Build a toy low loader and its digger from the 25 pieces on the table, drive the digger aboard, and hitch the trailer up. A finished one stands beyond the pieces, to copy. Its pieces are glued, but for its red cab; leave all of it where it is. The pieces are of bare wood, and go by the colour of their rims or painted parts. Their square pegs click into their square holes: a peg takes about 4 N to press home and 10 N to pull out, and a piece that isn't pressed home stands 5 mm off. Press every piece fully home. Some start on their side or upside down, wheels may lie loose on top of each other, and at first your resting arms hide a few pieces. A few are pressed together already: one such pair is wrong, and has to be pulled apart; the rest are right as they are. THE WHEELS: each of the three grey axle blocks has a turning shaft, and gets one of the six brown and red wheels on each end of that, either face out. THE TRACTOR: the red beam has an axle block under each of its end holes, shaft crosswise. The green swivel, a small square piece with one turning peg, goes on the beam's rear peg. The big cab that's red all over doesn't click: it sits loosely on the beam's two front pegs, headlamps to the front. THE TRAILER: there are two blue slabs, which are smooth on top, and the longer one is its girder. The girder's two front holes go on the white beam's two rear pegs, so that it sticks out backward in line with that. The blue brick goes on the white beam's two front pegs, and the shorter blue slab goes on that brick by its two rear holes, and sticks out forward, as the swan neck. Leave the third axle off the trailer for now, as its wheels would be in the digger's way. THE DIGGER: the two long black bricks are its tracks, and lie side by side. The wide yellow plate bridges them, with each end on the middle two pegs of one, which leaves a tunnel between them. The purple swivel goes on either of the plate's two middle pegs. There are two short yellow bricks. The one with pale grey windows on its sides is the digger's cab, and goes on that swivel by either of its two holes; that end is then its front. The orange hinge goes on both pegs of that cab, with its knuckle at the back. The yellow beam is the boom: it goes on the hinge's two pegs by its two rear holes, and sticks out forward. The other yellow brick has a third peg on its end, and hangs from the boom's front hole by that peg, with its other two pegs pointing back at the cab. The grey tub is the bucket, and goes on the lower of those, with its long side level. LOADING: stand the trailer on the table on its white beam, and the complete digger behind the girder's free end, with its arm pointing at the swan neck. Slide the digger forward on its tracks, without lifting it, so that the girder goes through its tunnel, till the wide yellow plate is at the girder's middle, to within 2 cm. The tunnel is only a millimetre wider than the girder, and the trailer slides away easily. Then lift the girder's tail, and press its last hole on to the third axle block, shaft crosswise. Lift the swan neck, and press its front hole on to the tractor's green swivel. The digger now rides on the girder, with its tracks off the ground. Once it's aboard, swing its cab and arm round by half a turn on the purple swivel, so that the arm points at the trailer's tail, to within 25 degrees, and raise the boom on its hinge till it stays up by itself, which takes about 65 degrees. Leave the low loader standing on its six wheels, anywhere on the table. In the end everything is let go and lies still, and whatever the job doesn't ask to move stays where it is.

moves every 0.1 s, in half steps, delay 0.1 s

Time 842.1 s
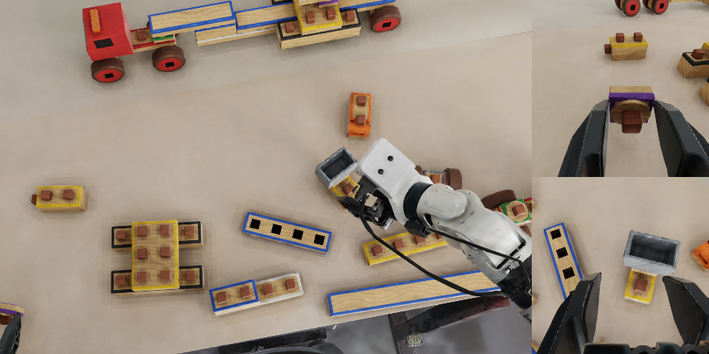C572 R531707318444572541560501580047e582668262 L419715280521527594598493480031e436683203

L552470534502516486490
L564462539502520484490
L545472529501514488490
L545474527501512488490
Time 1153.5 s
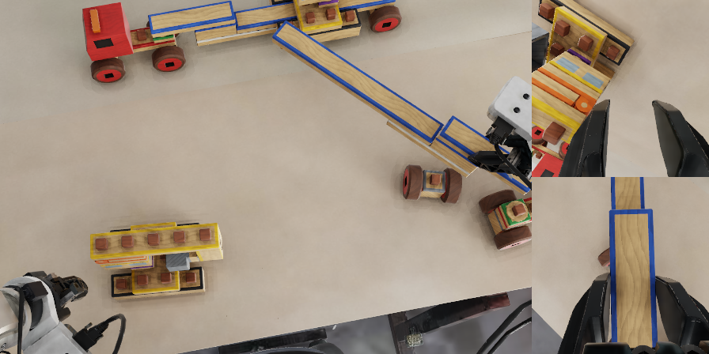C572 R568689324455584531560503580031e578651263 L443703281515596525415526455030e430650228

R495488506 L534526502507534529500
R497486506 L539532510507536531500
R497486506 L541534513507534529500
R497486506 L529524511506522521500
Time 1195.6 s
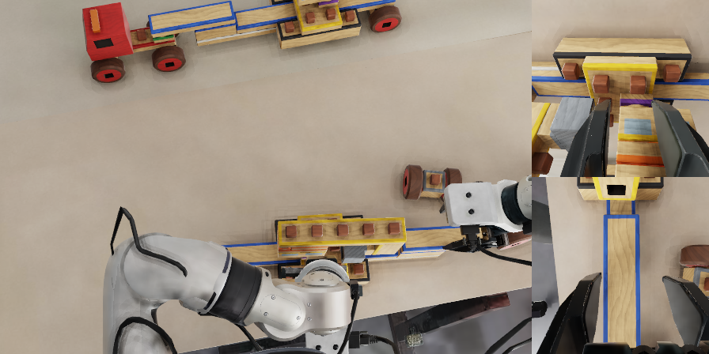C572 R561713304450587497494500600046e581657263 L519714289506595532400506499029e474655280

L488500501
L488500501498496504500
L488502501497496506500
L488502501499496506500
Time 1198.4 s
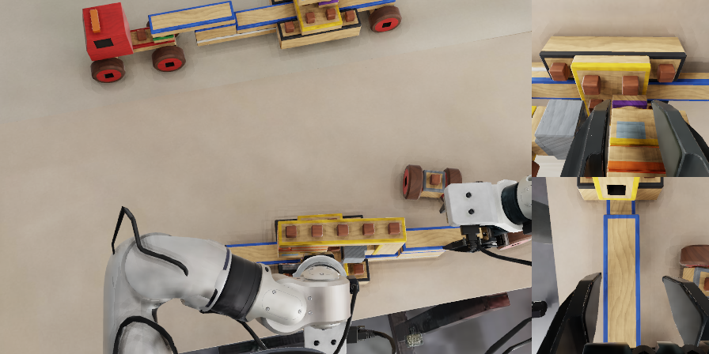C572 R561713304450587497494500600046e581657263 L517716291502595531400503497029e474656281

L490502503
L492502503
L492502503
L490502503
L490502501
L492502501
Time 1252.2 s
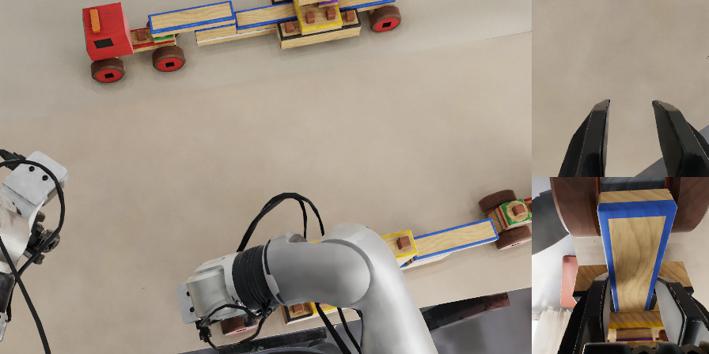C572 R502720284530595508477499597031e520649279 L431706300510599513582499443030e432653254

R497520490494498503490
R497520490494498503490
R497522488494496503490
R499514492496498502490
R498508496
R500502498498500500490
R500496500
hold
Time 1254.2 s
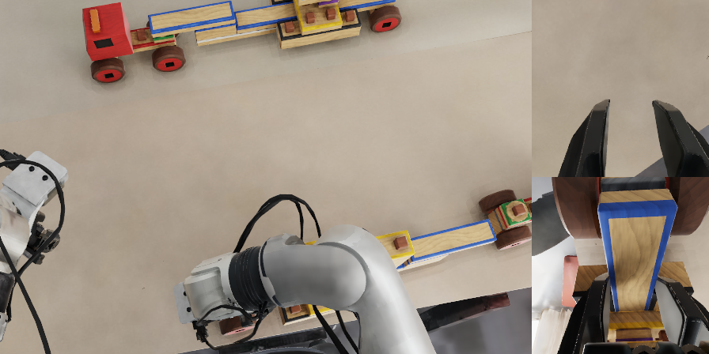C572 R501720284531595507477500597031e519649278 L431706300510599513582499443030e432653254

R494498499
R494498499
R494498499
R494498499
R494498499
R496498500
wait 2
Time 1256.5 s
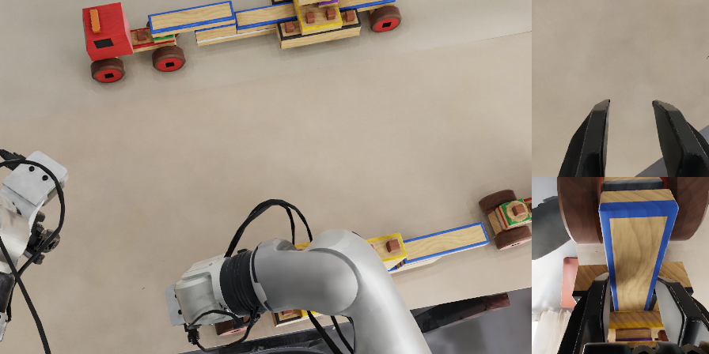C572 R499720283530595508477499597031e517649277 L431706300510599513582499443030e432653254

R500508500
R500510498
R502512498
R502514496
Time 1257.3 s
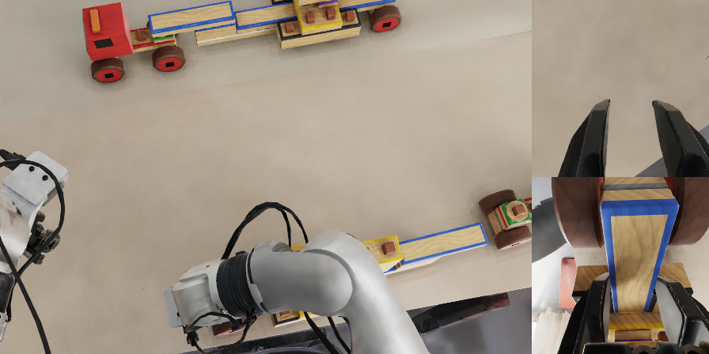C572 R498721283530595509477498597031e516650277 L431706300510599513582499443030e432653254

R505512494
R505512494
R505512494
R505512494
R505512494
R505512494
R505512494
R505512494
R505512494
R505512494
R505512494
R505512494
R502506496498500500490
R502498500500500500490
R502500500500500500514
R502500500500500500512
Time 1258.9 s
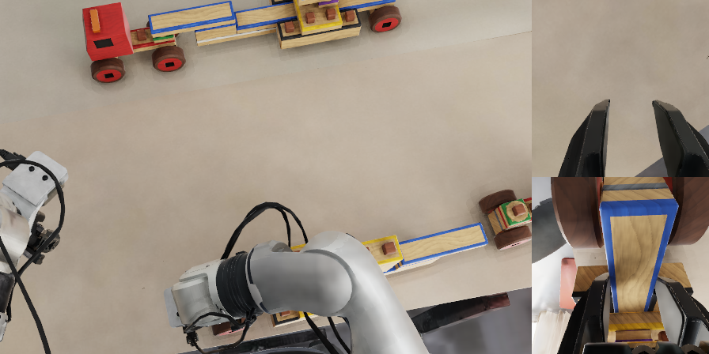C572 R498721283530595509477498597032e516650277 L431706300510599513582499443030e432653254

R502500500500500500509
hold
R504502500
R504502500
R502492498
R502484498
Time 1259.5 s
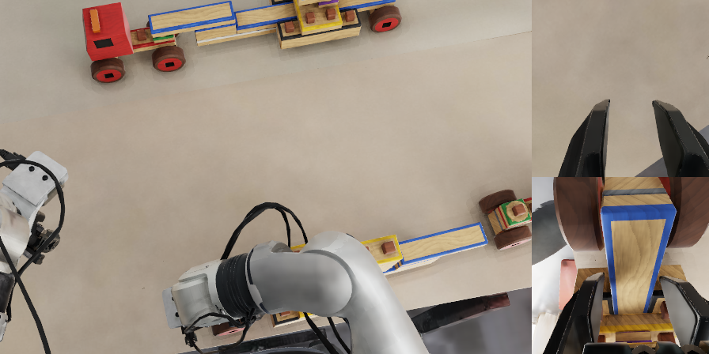C572 R497721283529595510476497597042e516649277 L431706300510599513582499443030e432653254

R500470498
R500464496
R502474498
R504490500
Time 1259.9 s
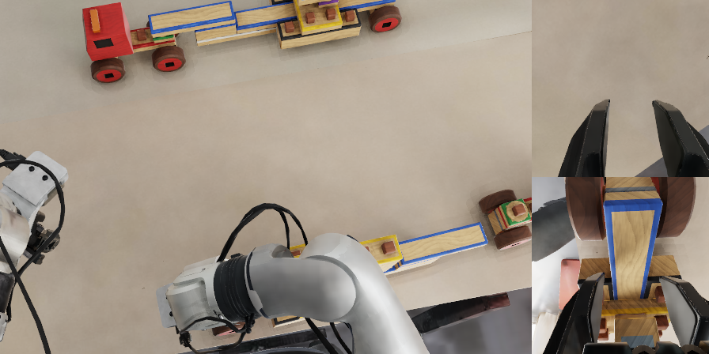C572 R496715283528595510476497597042e516647276 L431706300510599513582499443030e432653254

R506500501
R506500503
R506502503
R506502503
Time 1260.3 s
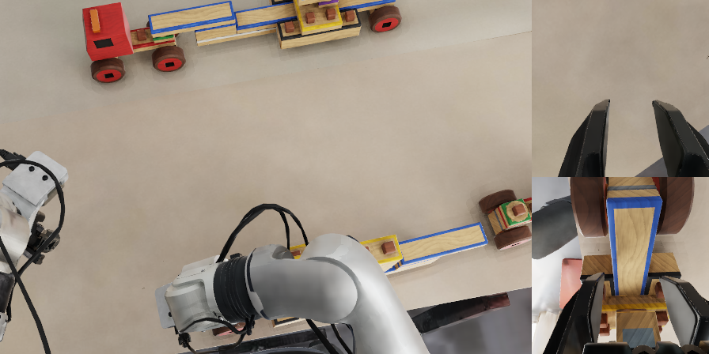C572 R496715283529595509476497597042e516646275 L431706300510599513582499443030e432653254

R506502503
R506502503
R506502503
R506502503
R506502503
R506502503
R504502500
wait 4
R482484516498508514514
R464466532499514528514
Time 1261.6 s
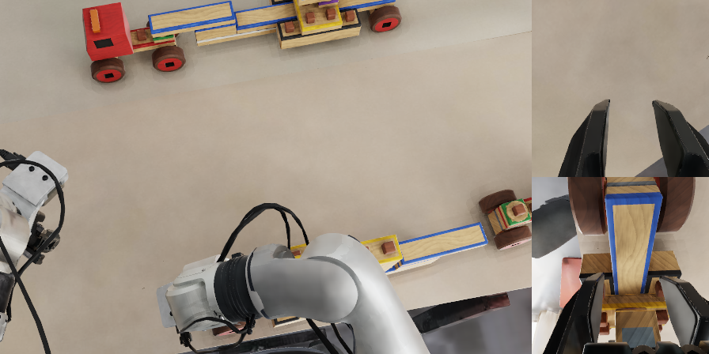C572 R497715283529595508478498598048e517646276 L431706300510599513582499443030e432653254

R464468530501512526508
R458464531501510528500
R453456539500512532500
R460460536503510528500
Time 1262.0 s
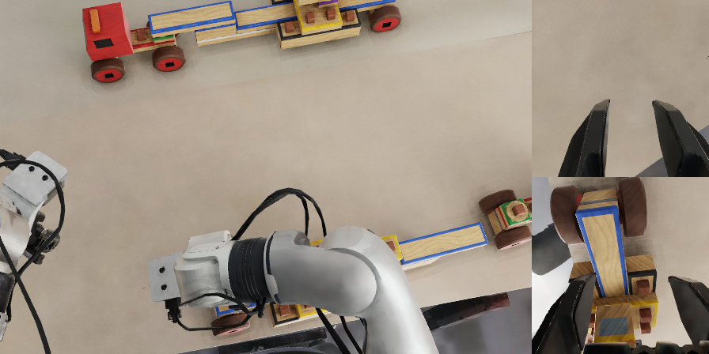C572 R491709290513599506488496599055e521643277 L431706300510599513582499443030e432653254

R465454538505506527500
R469446545505506531500
R471444547507508531500
R480444548507506529500
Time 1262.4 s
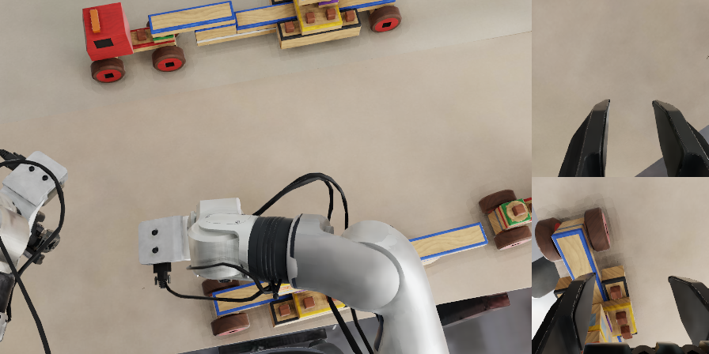C572 R487701297497600507496493600055e526641278 L431706300510599513582499443030e432653254

R490440553509504527500
R495436560511504527500
R511444560511504523500
R525448559512504519500
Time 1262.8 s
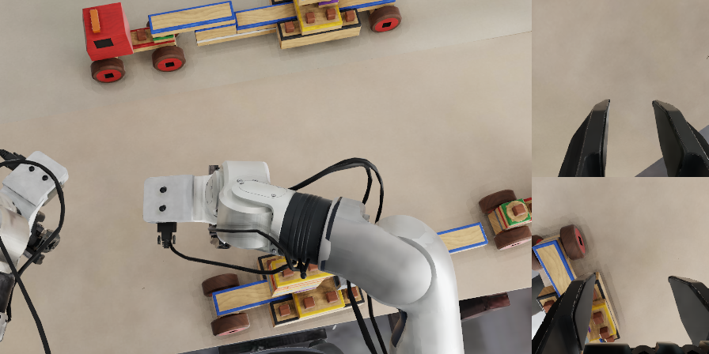C572 R488692306483598510502490599055e532639278 L431706300510599513582499443030e432653254

R533450560512502517500
R546466552511498509500
R555474547511498505500
R564484541510498503500
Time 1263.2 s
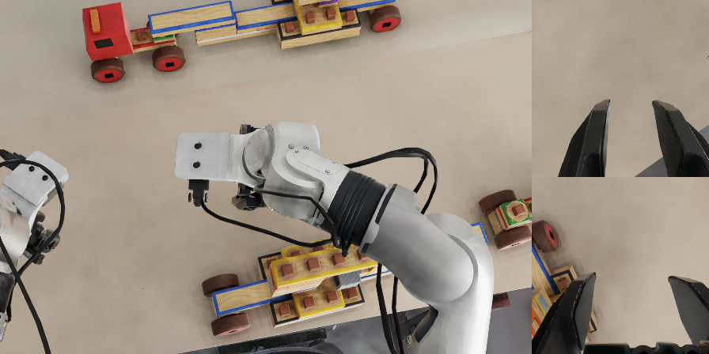C572 R497686316475595517506484599055e541638278 L431706300510599513582499443030e432653254

R539490525506496501500
R542498519504496498500
R555502516504496496500
R570502520504496496500
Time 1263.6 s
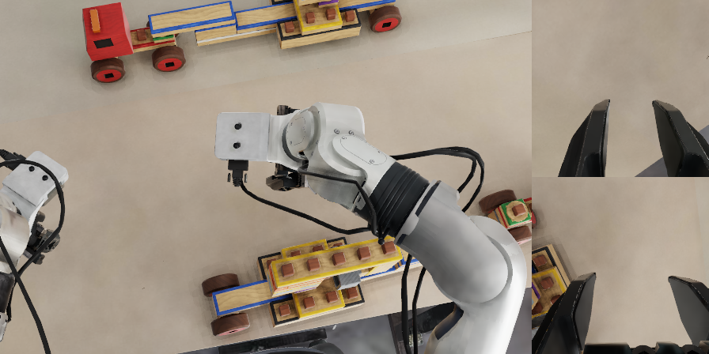C572 R507685321475595519507482598055e548638278 L431706300510599513582499443030e432653254

R545502513502494496500
R545502509502494496500
R555500508500494496500
R571500510500496496500
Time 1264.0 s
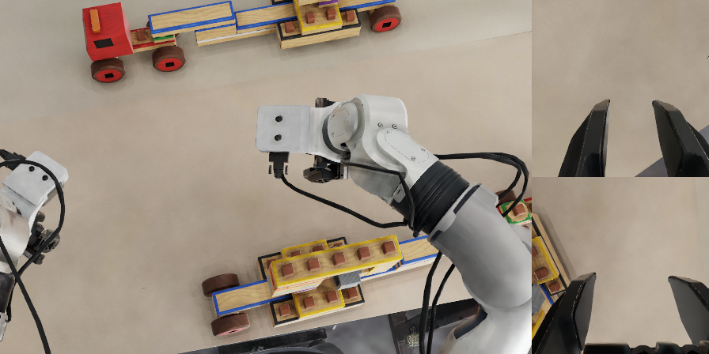C572 R519686323477595519506482598055e555639276 L431706300510599513582499443030e432653254

R545500507502494496500
R547496507502496496500
R556492506500498496500
R572490508500500496500
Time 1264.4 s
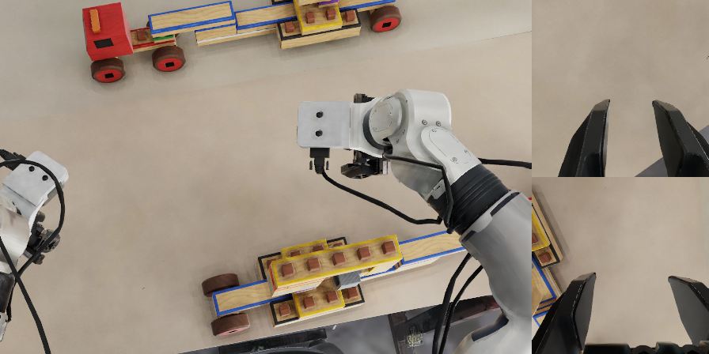C572 R530687324479596518505483598055e561640274 L431706300510599513582499443030e432653254

R547490507
R550494504503498492500
R560498501503500490500
R576498501503502488500
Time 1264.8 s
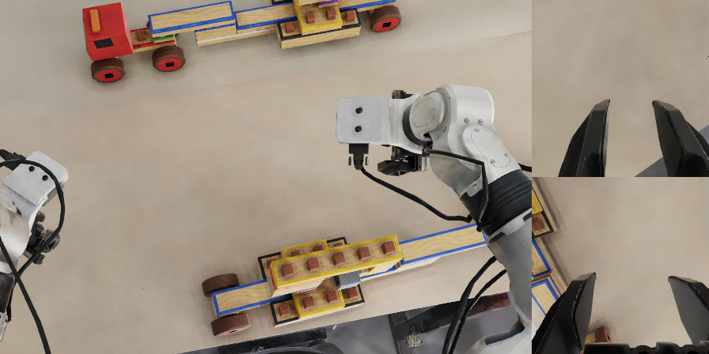C572 R541687324483597518507483598055e565641272 L431706300510599513582499443030e432653254

R548496503503500490500
R544504499502496486500
R553514492500496482500
R566522487499494478500
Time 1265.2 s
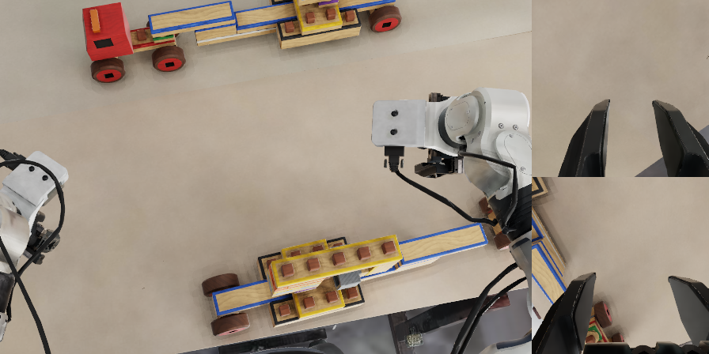C572 R552688324491598519507482598055e569642269 L431706300510599513582499443030e432653254

R541514491498494484500
R536524484498490482500
R537536476494486479500
R546548469493484475500
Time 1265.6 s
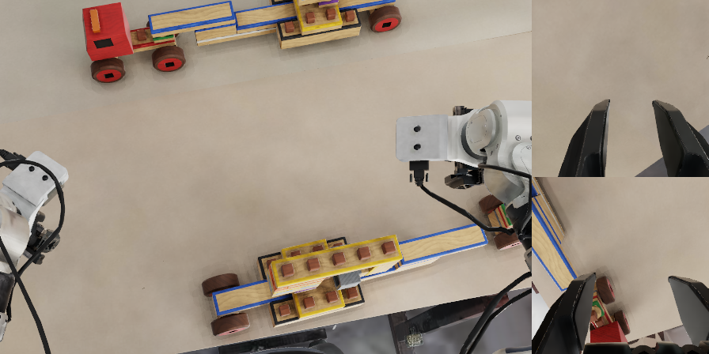C572 R562694320502599516503484599055e572643267 L431706300510599513582499443030e432653254

R526530483496486483500
R521534476493484487500
R520542468491482487500
R523550460490478485500
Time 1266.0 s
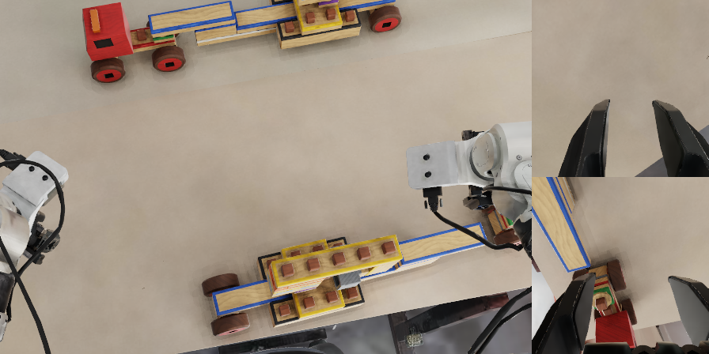C572 R568701314510599511494489599055e575645264 L431706300510599513582499443030e432653254

R513536471493482489500
R507530477495484491500
R503528476494486495500
R501526476493486495500
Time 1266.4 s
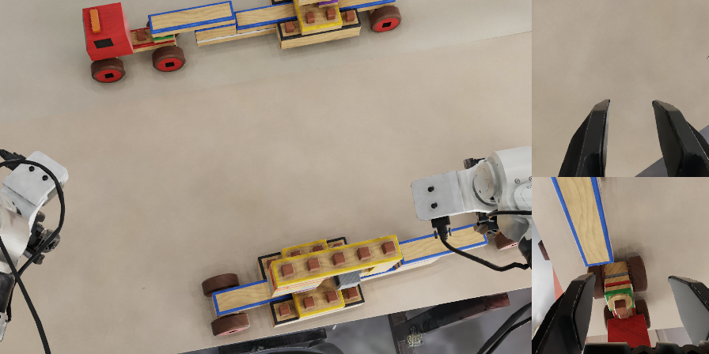C572 R571708308515599507486495599055e577647262 L431706300510599513582499443030e432653254

R500522482494488497500
R500518486496488498500e509514495
R499514488496490498500e509514495
R494506495500490498500
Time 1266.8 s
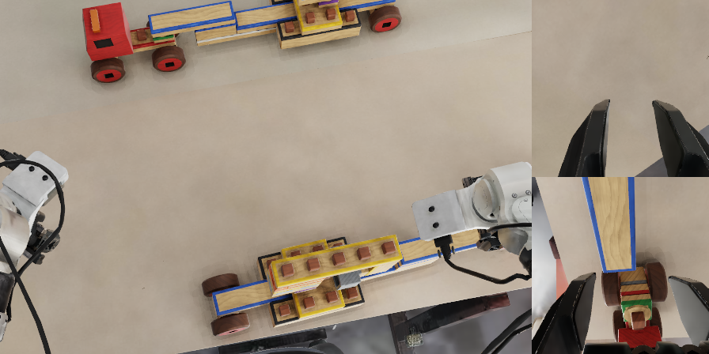C572 R573713304517599503482500598055e578648261 L431706300510599513582499443030e432653254

R490502501502490498500
R493506495500492500500
R495508493498492500500
R496506496498494500500
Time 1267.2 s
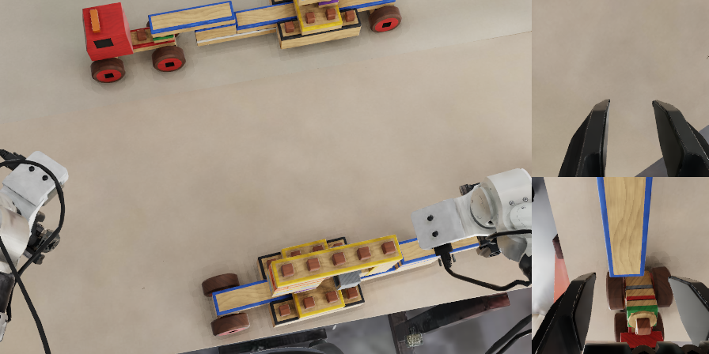C572 R573713303517598504479500598055e579649260 L431706300510599513582499443030e432653254

R496502500
R494500501
R494500503
R494500503
R494500503
R494498503
R494498503
R494498503
R496498502
R496498502
R496498504
R496498504
R496498504
R498508502
R500516502502496500500
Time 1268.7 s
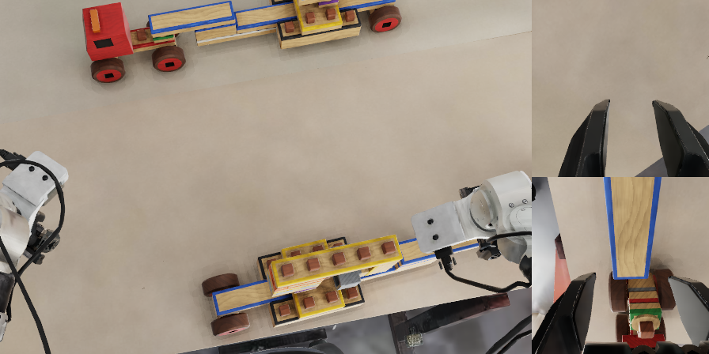C572 R573714302518598503478501597055e579650260 L431706300510599513582499443030e432653254

R500518504
R502516502
R502516502
R502512502
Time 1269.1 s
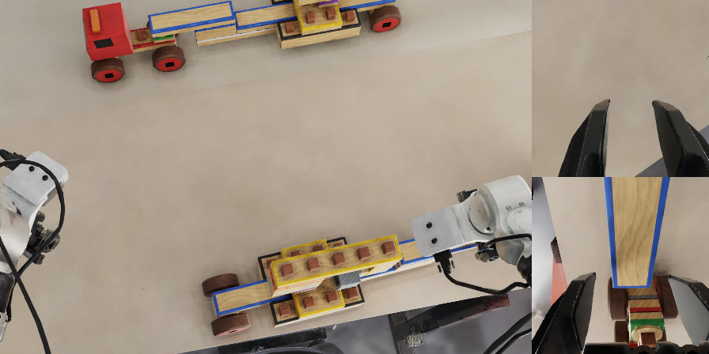C572 R573718302517598504476500597055e579650261 L431706300510599513582499443030e432653254

R500512504
R500510504
R500506502500498502460
R500502502500498502460
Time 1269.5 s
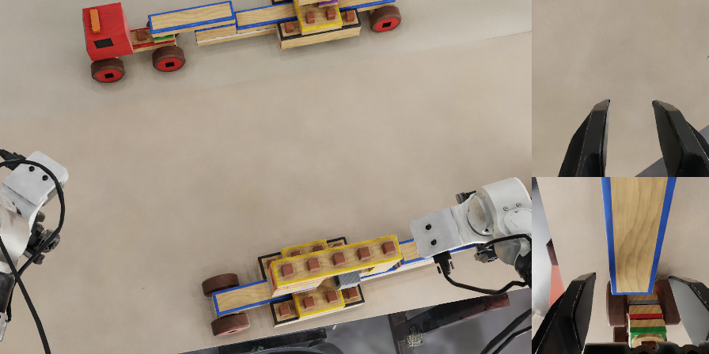C572 R573719303518598504476500597042e579651262 L431706300510599513582499443030e432653254

R500500502500498502460
R500500500500500500470
R500500500500500500470
R498500500500500500470
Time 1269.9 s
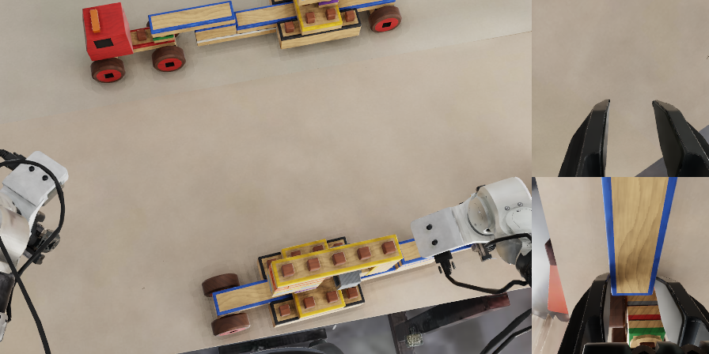C572 R573719303517598504475500597031e579651262 L431706300510599513582499443030e432653254

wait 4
R500498500
R500494500500500498490
R500484500500500496490
R500476502503500492490
R502468502503500490490
R502464502503500490490
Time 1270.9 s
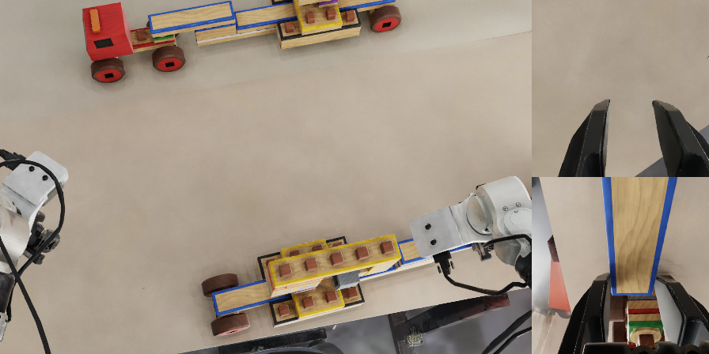C572 R573717303520598505475500597031e579650261 L431706300510599513582499443030e432653254

R502462502503500488490
R500462502505500489490
R498462504505500489490
R500462504505498489490
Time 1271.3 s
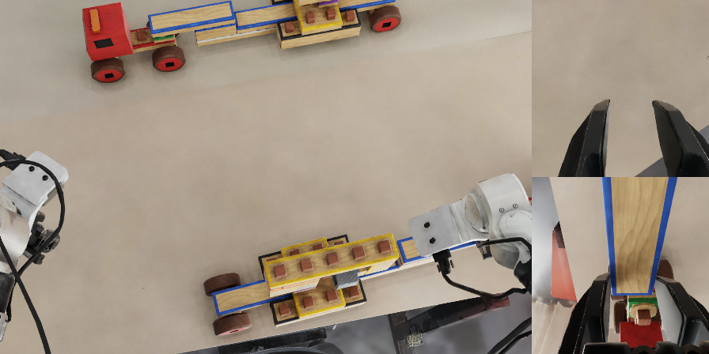C572 R573711302526596506475500597031e579649259 L431706300510599513582499443030e432653254

R500472504503498492490
R500484504
R500492504
R500494504
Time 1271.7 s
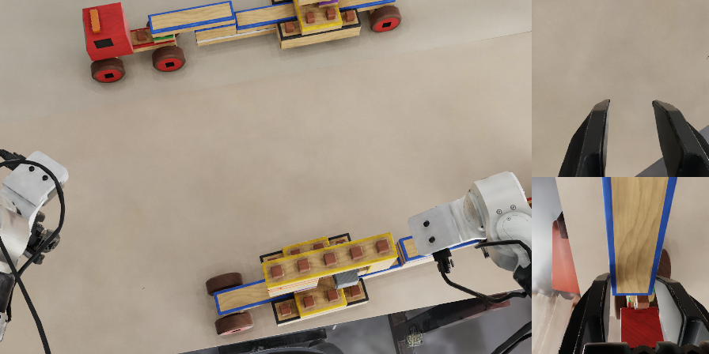C572 R573708302529596507475501597031e580648259 L431706300510599513582499443030e432653254

R500494504
R500494504
R500494504
R499494506
R497494506
R499494506
R500494504
R498494504
R500494504
R507492509
R517490514502498498490
R526488519
R530490521504498496490
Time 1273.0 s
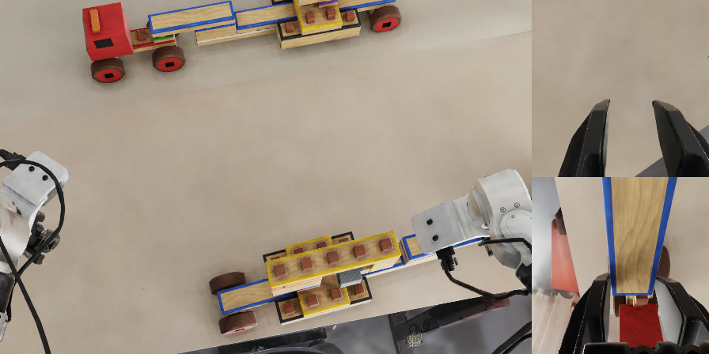C572 R575707304529595507475500597031e580648259 L431706300510599513582499443030e432653254

R532494522
R536496522502498498490
R538496522
R536494522502498498490
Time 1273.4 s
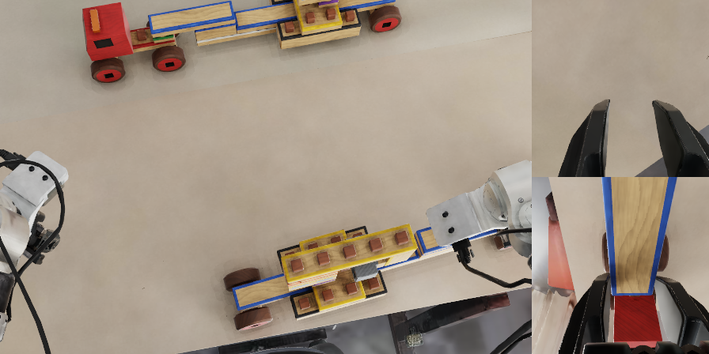C572 R581707306529595508473500596031e579649259 L431706300510599513582499443030e432653254

R524496517
R521496514
R517496514
R519496512500498500490
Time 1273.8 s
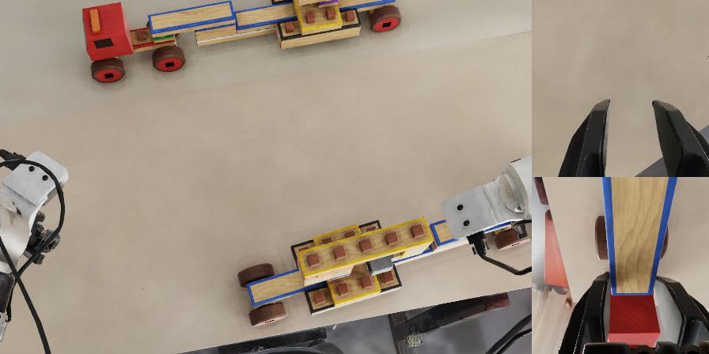C572 R584707308530595508472500596031e579649261 L431706300510599513582499443030e432653254

R517496512
R515498512
R511498509
R511498509
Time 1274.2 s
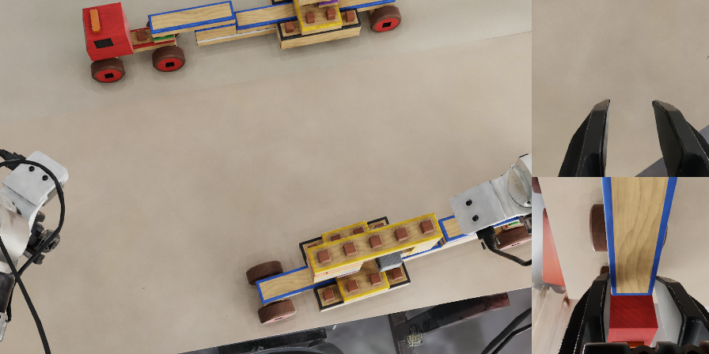C572 R587707310529595509471500596031e578649262 L431706300510599513582499443030e432653254

R509500507
R505500507
R504498504
R504496502
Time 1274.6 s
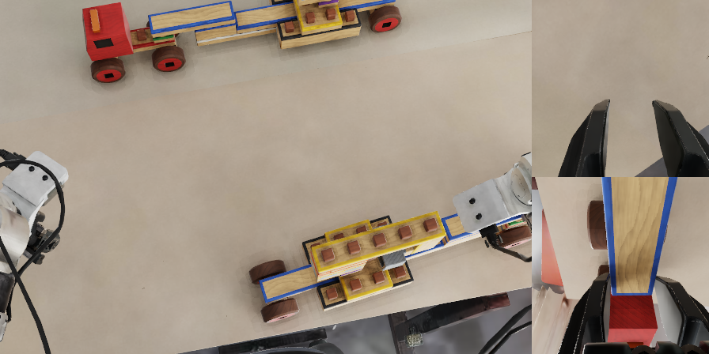C572 R588708310529595509471500596031e578650262 L431706300510599513582499443030e432653254

R504496502
R504496502
R504496502
R504496502
R504496502
R504496502
R504496502
R504496502
R502496502
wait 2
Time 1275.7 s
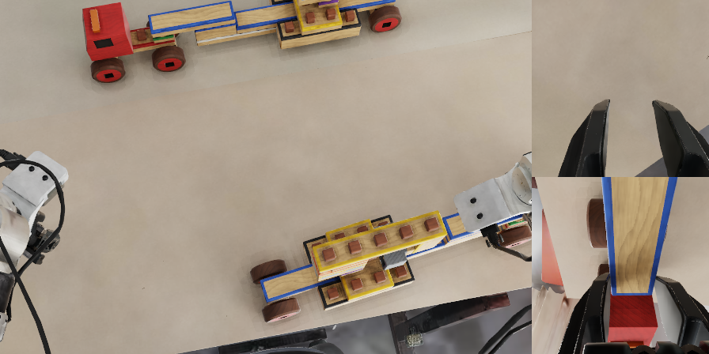C572 R588708311530595509471500596031e578650262 L431706300510599513582499443030e432653254

hold
R500500502
R500502502
R500504502502500502490
R500506500
R500506500
R500508498500500504490
R500506498
R498504500
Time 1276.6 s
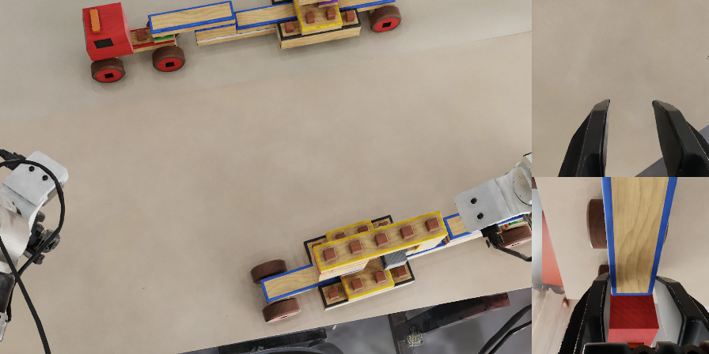C572 R588708310529595509471500596031e578650262 L431706300510599513582499443030e432653254

R496504500
R496504500
R496504500
R498504500
R498504500
R498502500
R496502500
R496502500
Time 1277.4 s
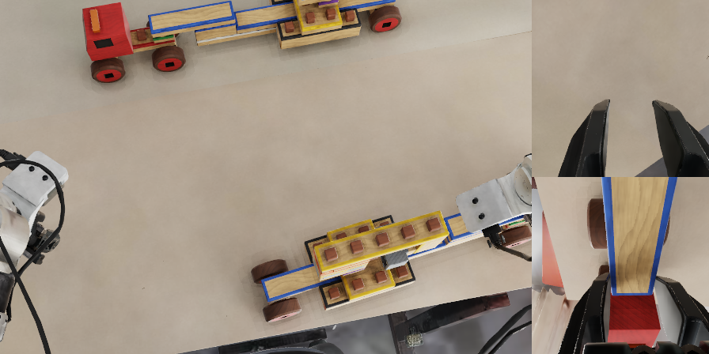C572 R588708310529595509472500596031e578650263 L431706300510599513582499443030e432653254

R496502500
R496502500
R496502500
R494504499
R494504499
R494506499
R494506499
R496504498
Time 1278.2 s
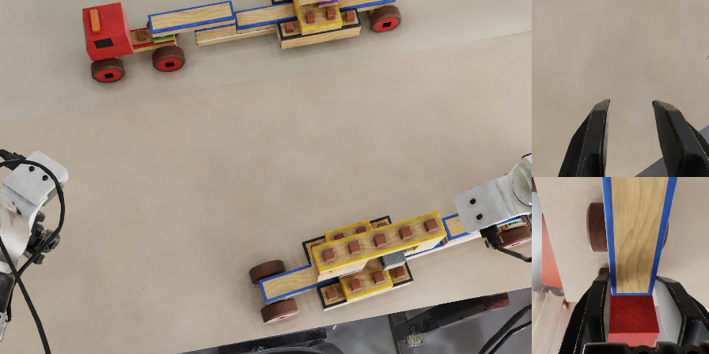C572 R587709310528596509471500596031e578650263 L431706300510599513582499443030e432653254

hold
hold
hold
hold
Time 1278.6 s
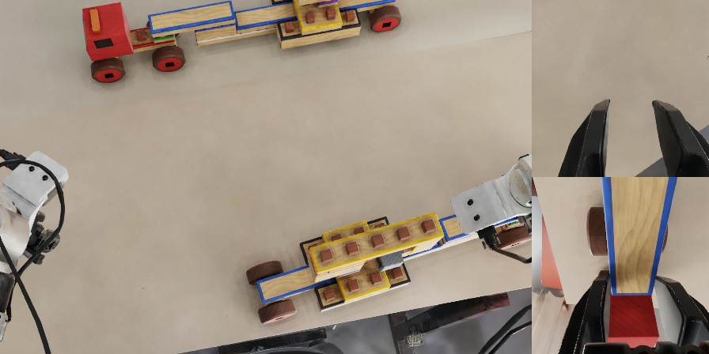C572 R587709310527596509471500596031e578650262 L431706300510599513582499443030e432653254

R504500500
R504500500
R504500500
R506500501
R506500501
R506500501
R504500500
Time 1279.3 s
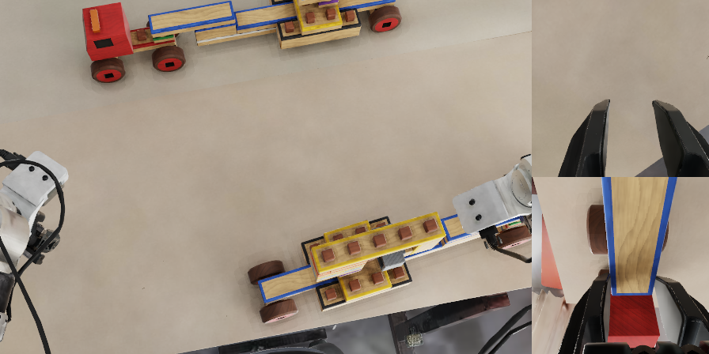C572 R588709310528596509471500596031e578650262 L431706300510599513582499443030e432653254

hold
hold
hold
hold
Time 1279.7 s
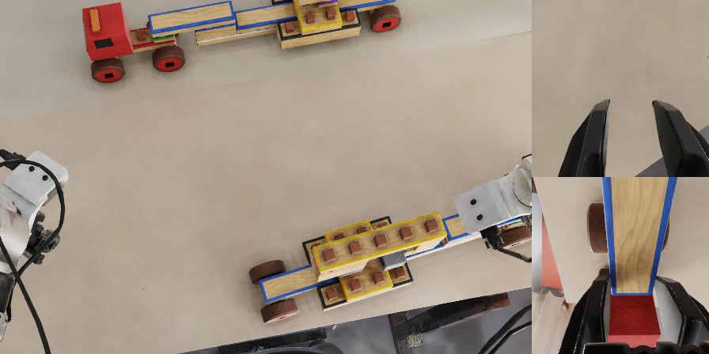C572 R588709310528596509471500596031e578650263 L431706300510599513582499443030e432653254

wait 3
R500502498
R500504498500502502490
R500506500
R500506500
R500506500498500502490
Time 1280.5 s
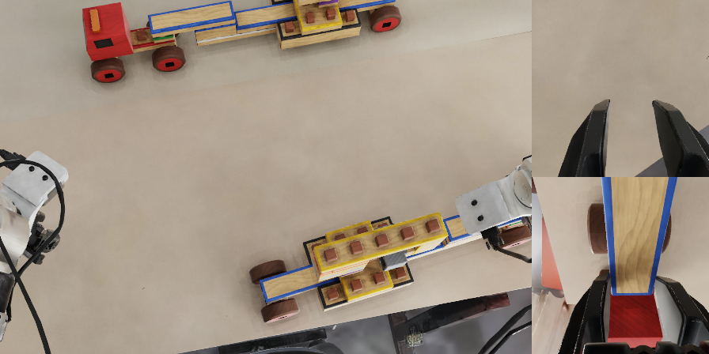C572 R588710310527596508472500596031e578650263 L431706300510599513582499443030e432653254

R500506500
hold
hold
hold
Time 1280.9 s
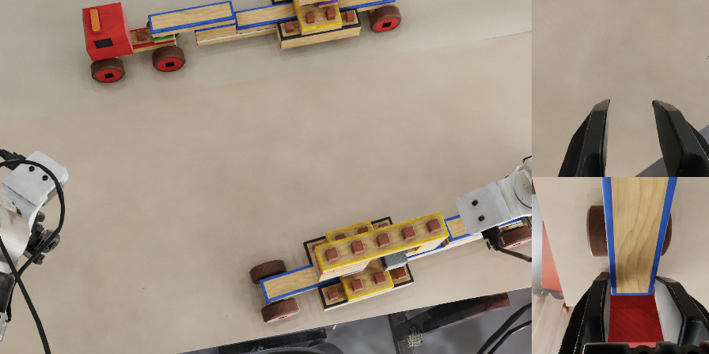C572 R588711310526596508472500596031e578650263 L431706300510599513582499443030e432653254

hold
R498504498
R498508496498500502490
R499510494
R499512494496500504490
R499514492494500503490
R499514490494500503490
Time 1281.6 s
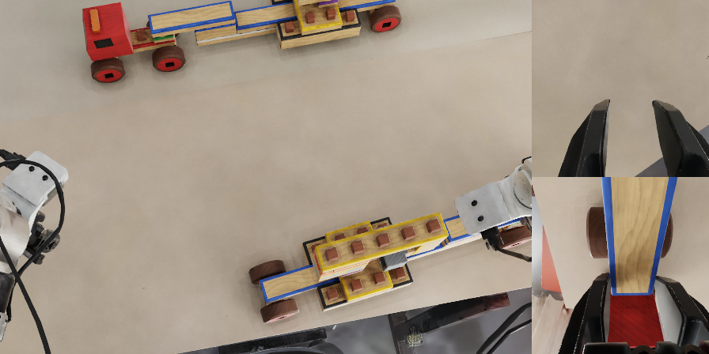C572 R588712310525597507472500596031e578651263 L431706300510599513582499443030e432653254

R499514490
R499516490494498503490
R499516488494500503490
R497514488494500503490
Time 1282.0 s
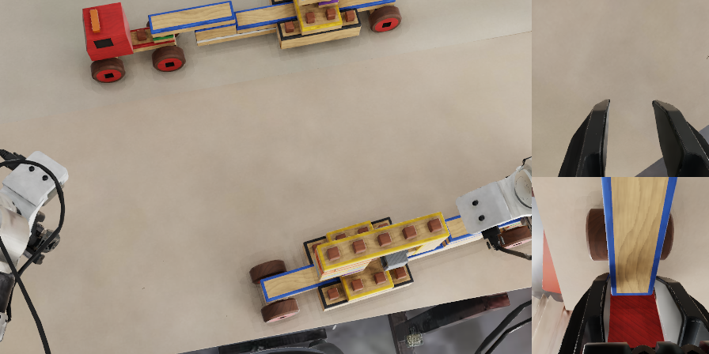C572 R589712310525597507472500596031e578651264 L431706300510599513582499443030e432653254

R495514487494498503490
R495514487494498503490
R495514487494498503490
R495514487494498501490
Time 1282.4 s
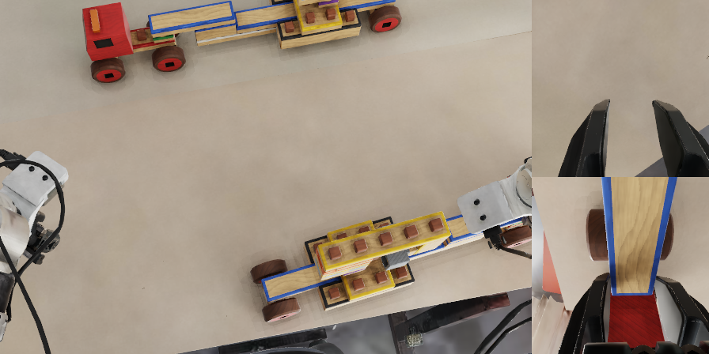C572 R589712310525597507472500596031e578651264 L431706300510599513582499443030e432653254

R495514487494498501490
R495514487494498501490
R497514488494500501490
R497514488494500501490
R497514488494500501490
R495514487494498501490
R495514487494498501490
R499506494498500502490
R502500500500500500490
R502500500500500500525
R500502498500500500525
R500502498500500500521
R498502498498500500505
